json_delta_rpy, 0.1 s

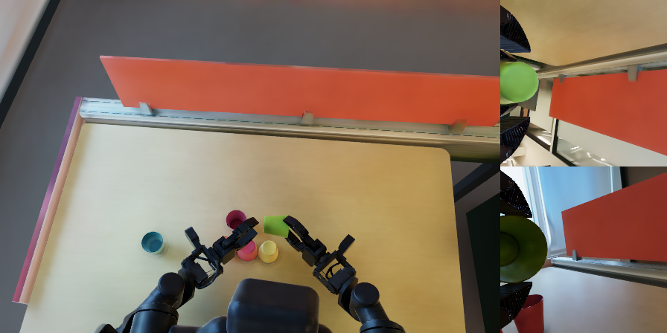R 400 -61 209, 70 71 -13, -18 0 -98, 76. L 384 40 217, 69 -71 -12, 16 -1 99, 76. Camera 16 43 1495, 41 2 -91, 7 -100 1

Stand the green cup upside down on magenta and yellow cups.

{"right": {"position": {"x": 0.3, "y": -0.2, "z": 0.0}, "grip": 0.59}, "left": {"position": {"x": 0.3, "y": -0.1, "z": 0.6}, "grip": 0.74}}
